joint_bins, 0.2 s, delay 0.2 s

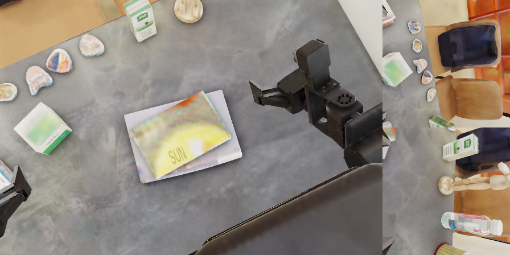R joints 34 -8 -2 -136 -6 46 6, 357 -215 145, 79 15 -59, 16 -99 -4, 107. L joints 22 9 24 -151 -13 71 -49, 363 334 271, 78 -21 -59, -25 -97 1, 107. Camera 178 47 919, 17 -8 -98, -42 -91 0

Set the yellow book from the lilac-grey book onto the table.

123 127 129 128 123 141 133 136 129 125 115 130 128 138 131 133
